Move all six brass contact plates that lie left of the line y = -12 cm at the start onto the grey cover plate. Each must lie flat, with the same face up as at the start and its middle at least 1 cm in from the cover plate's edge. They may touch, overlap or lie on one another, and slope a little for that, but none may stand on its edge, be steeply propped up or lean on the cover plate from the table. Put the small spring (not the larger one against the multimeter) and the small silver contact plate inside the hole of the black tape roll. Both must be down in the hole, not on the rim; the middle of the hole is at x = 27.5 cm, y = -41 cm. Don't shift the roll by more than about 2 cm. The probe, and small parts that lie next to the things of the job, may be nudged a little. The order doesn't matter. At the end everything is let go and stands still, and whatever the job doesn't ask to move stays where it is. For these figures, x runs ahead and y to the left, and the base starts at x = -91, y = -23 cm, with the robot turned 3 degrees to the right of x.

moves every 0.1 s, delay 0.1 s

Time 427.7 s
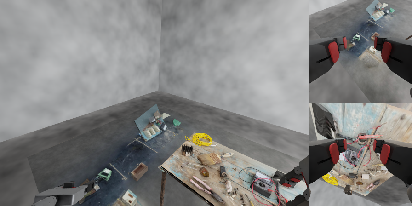C523 R692685371500597524459522412105e652595290 L391708396496567574600503503106e396641245 E500523

R492490502501504497500
R490491501500504497500
R490491501500504496500
R493494502500503497500
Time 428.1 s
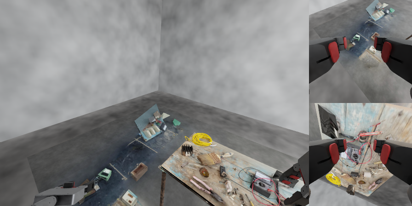C523 R689680372505597525455525414106e651599288 L391708396496567574600503503106e396641245 E500523

R492496501500503497500e499504497
R489493502500504496500e497506497
R488493503500504496500
R490495503500504496500
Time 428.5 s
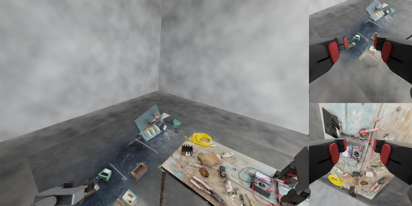C523 R685677373512596525451528417106e649601288 L391708396496567574600503503106e396641245 E500523

R495497501
hold
hold
hold
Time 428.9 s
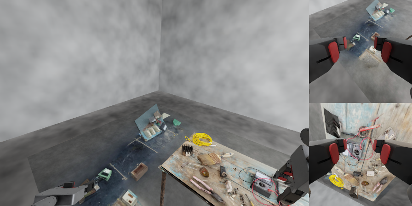C523 R682676374515596525450529419106e647603288 L391708396496567574600503503106e396641245 E500523

hold
R494500501
R489499502501501500500
R486499503501502500500
R485500502501502499500
R486499502
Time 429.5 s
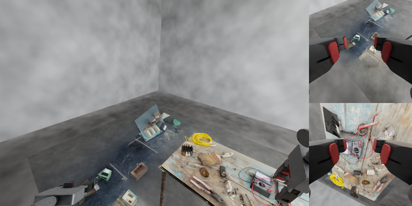C523 R678675374516595526448531420106e645605288 L391708396496567574600503503106e396641245 E500523

R487500502501502499500
R487500503
R486500502501502500500
R486499503501502499500
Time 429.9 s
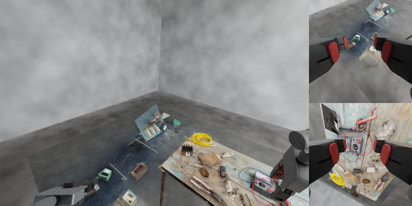C523 R673675375518595527447532422106e642607289 L391708396496567574600503503106e396641245 E500523

R486500503501502499500
R486500503501502499500
R487500502501502499500
R486500503501502499500
